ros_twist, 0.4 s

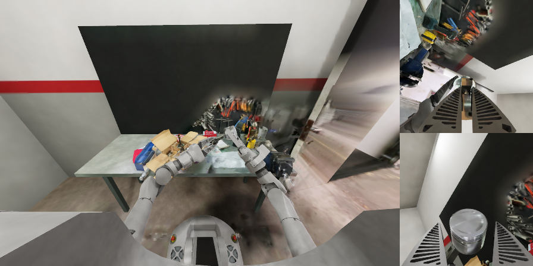R 361 -165 364, 77 46 45, 64 -54 -55, 117. L 336 -65 332, 55 -80 22, 29 44 85, 20. Base. Camera -231 24 703, 87 0 -49, -1 -100 -1

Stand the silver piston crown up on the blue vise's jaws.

right_twist: {linear: {x: 0.003, y: 0.000, z: -0.002}, angular: {x: -0.01, y: 0.01, z: 0.01}}
right_gripper: {position: 0.057}
left_twist: {linear: {x: 0.000, y: 0.001, z: 0.002}, angular: {x: 0.00, y: 0.00, z: 0.00}}
left_gripper: {position: 0.000}
cmd_vel: {linear: {x: 0.000, y: 0.000}, angular: {z: 0.000}}
